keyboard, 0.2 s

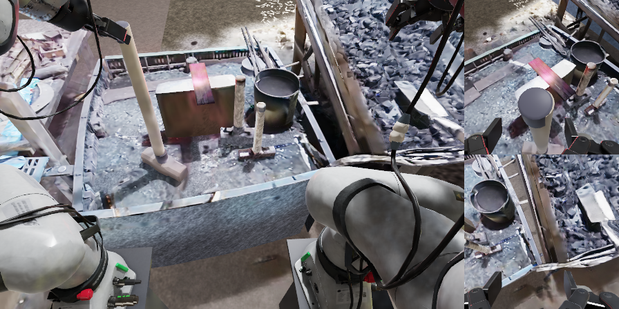R 378 294 555, 9 91 41, 98 -1 -21, 77. L -284 335 643, 30 73 61, 89 1 -46, 77. Camera 904, 0 78 63, 100 0 0

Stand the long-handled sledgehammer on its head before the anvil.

R> x1 L> a9 r20 s17
